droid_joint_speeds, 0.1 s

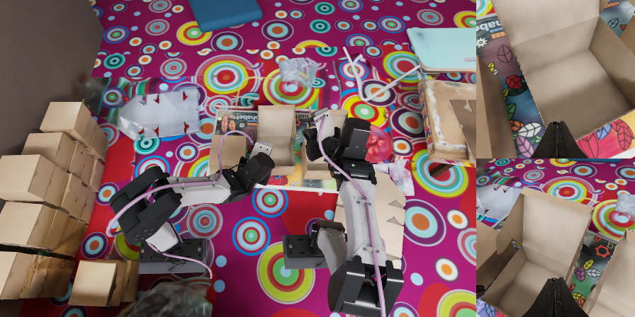R joints -11 51 39 -23 -32 -20, 295 -194 231, 78 39 -49, 44 -90 -1, 0. L joints -58 90 41 6 -25 -22, 266 -64 108, 71 -34 -62, -43 -90 1, 0. Camera -138 8 919, 46 0 -89, -3 -100 -2

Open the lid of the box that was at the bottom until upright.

[0.03, 0.01, 0.00, 0.01, 0.05, 0.02, 1.00, 0.00, 0.03, -0.01, -0.06, 0.01, 0.00, 1.00]
